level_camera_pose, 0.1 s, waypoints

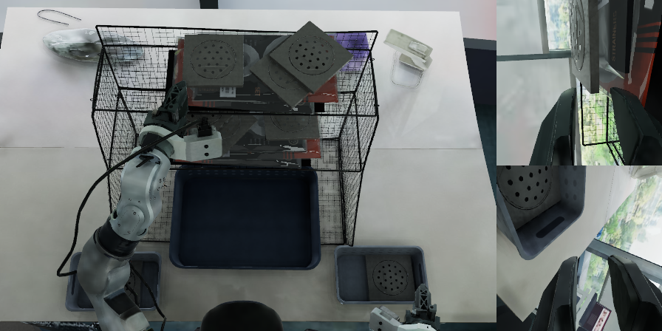R 344 1027 167, 28 49 83, -4 -86 52, 25. L -102 729 439, 27 19 94, -6 98 -19, 25. Camera 1147, 1 92 39, 100 -1 0
R586757292528549583496414552025 L475682360527519594494598481025

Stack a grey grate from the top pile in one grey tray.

R586757292529550582497415553026 L475683364527519594493598482026
